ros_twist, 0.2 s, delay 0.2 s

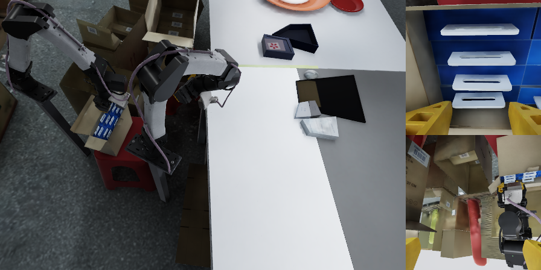R 253 -304 143, 5 74 -67, -100 7 0, 86. L 131 29 -65, -1 10 -100, -97 -23 -1, 46. Camera -275 -604 865, 46 17 -87, 47 -88 7

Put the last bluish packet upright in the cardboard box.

right_twist: {linear: {x: 0.000, y: 0.000, z: 0.000}, angular: {x: 0.00, y: 0.00, z: 0.00}}
right_gripper: {position: 0.087}
left_twist: {linear: {x: -0.090, y: -0.038, z: 0.215}, angular: {x: -0.12, y: -0.03, z: 0.02}}
left_gripper: {position: 0.059}
